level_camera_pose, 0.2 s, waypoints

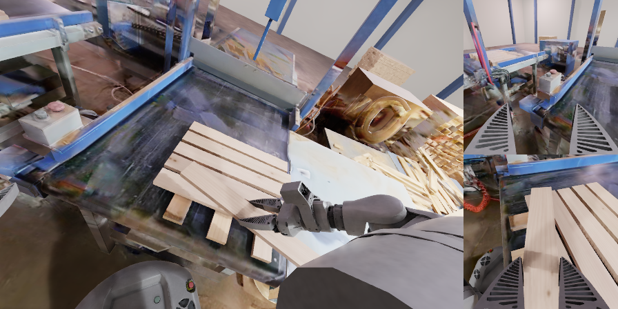R 233 503 266, -52 79 32, 52 0 85, 69. L -344 418 165, -33 38 87, 93 0 36, 119. Base. Head -29 51. Camera 613, 24 69 68, 94 -33 0
R558626316448579532552500585069 L414605291467538587593500536119 B500500500 E500500

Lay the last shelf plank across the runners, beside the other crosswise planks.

R550625316444579526542500591029 E500499
